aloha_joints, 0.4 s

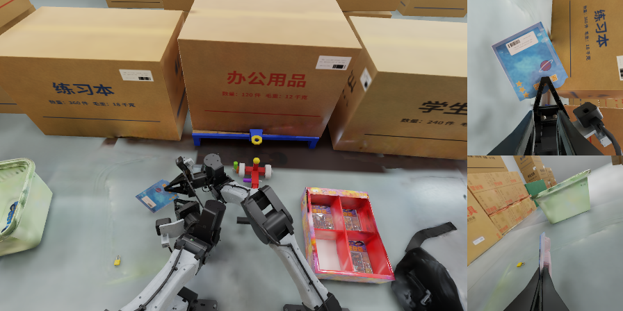R joints 40 149 106 43 -70 23, 356 303 133, -35 94 -1, 86 31 -40, 2. L joints -22 57 25 -9 -60 -114, 274 246 167, 68 66 -32, 37 7 93, 24. Camera -57 55 863, 62 2 -79, 5 -100 1
[-0.381, 1.001, 0.443, -0.149, -1.051, -1.993, 0.25, 0.699, 2.608, 1.844, 0.751, -1.228, 0.404, 0.02]

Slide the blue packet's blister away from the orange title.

[-0.431, 1.042, 0.332, 0.168, -1.118, -1.994, 0.25, 0.698, 2.611, 1.857, 0.750, -1.239, 0.846, 0.00]
